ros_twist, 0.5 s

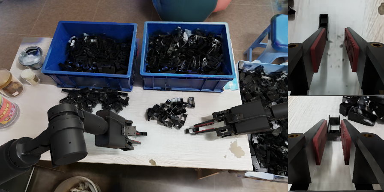R 465 52 26, -10 86 -50, 99 12 -1, 18. L 418 279 42, 11 -33 -94, -99 -10 -8, 27. Camera 244 209 754, 43 6 -90, 5 -100 -5

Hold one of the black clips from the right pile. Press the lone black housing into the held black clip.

right_twist: {linear: {x: 0.000, y: 0.000, z: 0.000}, angular: {x: 0.00, y: 0.00, z: 0.00}}
right_gripper: {position: 0.000}
left_twist: {linear: {x: 0.020, y: 0.013, z: 0.010}, angular: {x: -0.09, y: 1.00, z: -0.35}}
left_gripper: {position: 0.028}
